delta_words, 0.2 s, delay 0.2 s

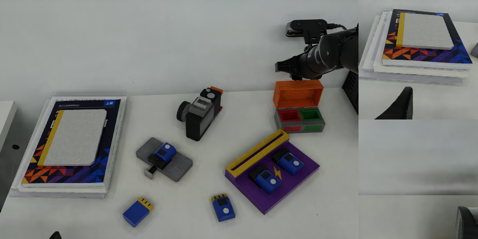R 271 481 590, -1 76 65, 100 0 1, 16. L -254 440 167, 9 33 94, 99 -11 -6, 100. Camera 581, -3 74 67, 100 4 0

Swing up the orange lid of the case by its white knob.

R down 1 away 1 tipaway 0 close 2 L right 0 close 1
